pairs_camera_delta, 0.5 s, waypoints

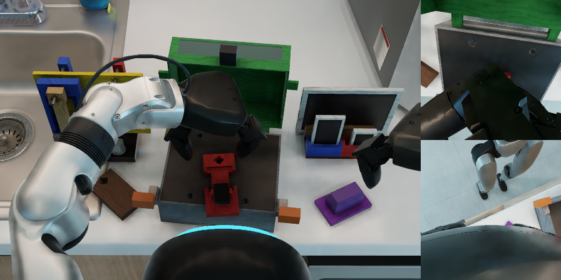R 221 62 703, -20 75 63, -90 -39 18, 54, tips -43 49 123, -42 111 117, -61 44 48. L 8 18 814, 0 76 64, 100 -1 1, 59, tips 42 51 124, 45 118 118, 60 45 48. Camera 757, -2 -59 -81

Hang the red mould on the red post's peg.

R: position x=+0 y=+0 z=+0 rotation rx=+0.1 ry=+0.0 rz=+0.0 grip=+6 thumb thumb_x=+0 thumb_y=+1 thumb_z=+0 | L: position x=+5 y=-1 z=-2 rotation rx=-1.3 ry=+0.3 rz=+0.3 grip=+6 thumb thumb_x=+0 thumb_y=+1 thumb_z=+0 index index_x=+0 index_y=-1 index_z=+0
